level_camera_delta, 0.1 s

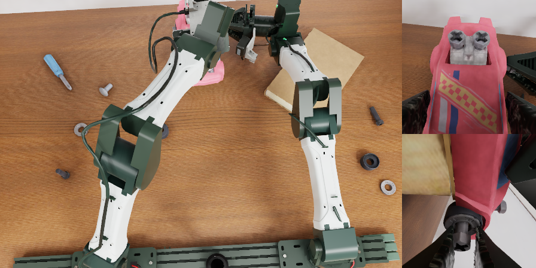R 47 784 604, -100 2 9, -2 -100 0, 26. L -14 741 533, -11 69 71, 99 -1 16, 86. Camera 886, -1 94 33, 100 1 0

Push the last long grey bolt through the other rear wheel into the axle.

R493505498497499500499 L500507498498501501488
